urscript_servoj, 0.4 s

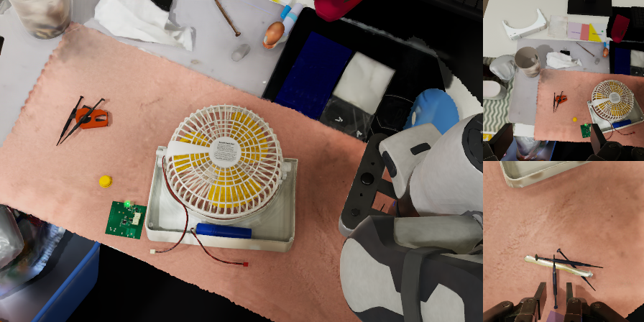R joints 34 16 -8 -146 5 161 -65, 407 -113 31, 0 0 -100, 100 -6 0, 26. L joints 4 -64 5 -162 1 124 7, 346 351 394, 45 -2 -89, 0 -100 2, 88. Camera 153 48 867, 34 8 -94, 32 -95 4
servoj([0.5949, 0.2806, -0.1443, -2.5412, 0.0906, 2.8092, -1.1392]) # right
rq_move(179) # right
servoj([0.0674, -1.1109, 0.0927, -2.8319, 0.0162, 2.1700, 0.1149]) # left
rq_move(0) # left

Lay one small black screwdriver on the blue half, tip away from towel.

servoj([0.5909, 0.3070, -0.1349, -2.5343, 0.0951, 2.8289, -1.1459]) # right
